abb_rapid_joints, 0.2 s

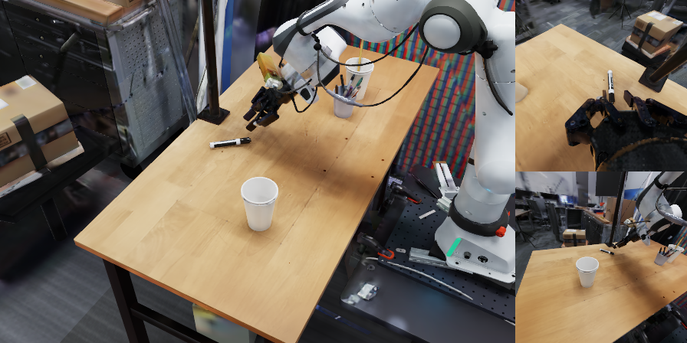R joints 14 16 -16 -125 82 145 66, 641 62 78, 48 51 -71, 71 -70 -1, 42. Camera -50 1011 989, 42 -60 -69, -82 -57 0
MoveAbsJ [14.5,15.6,-15.6,-124.6,82.2,145.2,65.6], vmax, fine, tool0;
g_MoveTo 41.8;

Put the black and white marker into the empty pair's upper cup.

MoveAbsJ [13.8,23.0,-14.0,-121.2,90.3,145.1,57.6], vmax, fine, tool0;
g_MoveTo 42.4;
